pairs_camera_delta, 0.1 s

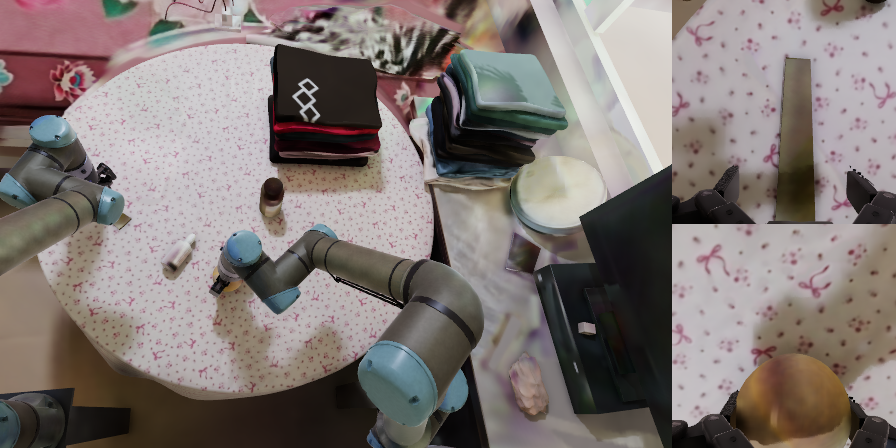R -300 144 1122, -36 31 88, -47 76 -46, 78. L -657 -62 1118, -21 41 89, 54 -70 46, 87. Camera 1128, 21 -41 -89

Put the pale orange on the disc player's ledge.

R: position x=+4 y=-3 z=-9 rotation rx=-0.3 ry=+0.1 rz=-0.1 grip=-40 | L: position x=+0 y=+0 z=+0 grip=+1
